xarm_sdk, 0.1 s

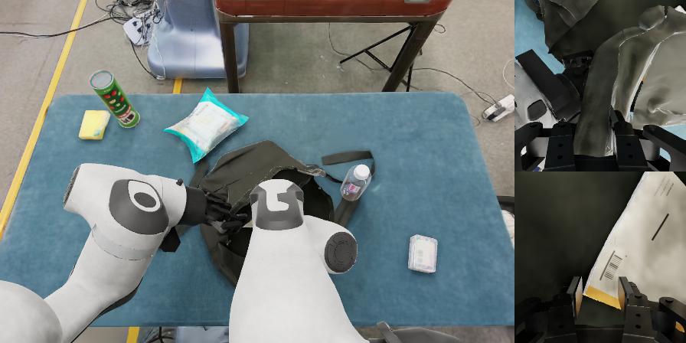R 406 -86 34, 37 20 -91, 80 43 42, 33. L 390 32 207, 3 -72 -69, 79 44 -42, 12. Camera 207 -12 867, 40 0 -92, -3 -100 -1
right.set_servo_cartesian([406.4, -85.9, 33.6, 155.3, -0.3, 118.1])
right.set_gripper_position(328)
left.set_servo_cartesian([390.4, 31.5, 206.9, -148.6, 36.0, 138.6])
left.set_gripper_position(119)

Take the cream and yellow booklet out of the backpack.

right.set_servo_cartesian([408.2, -85.1, 34.5, 152.5, 0.2, 118.1])
right.set_gripper_position(331)
left.set_servo_cartesian([390.4, 31.6, 206.8, -148.6, 36.0, 138.6])
left.set_gripper_position(3)
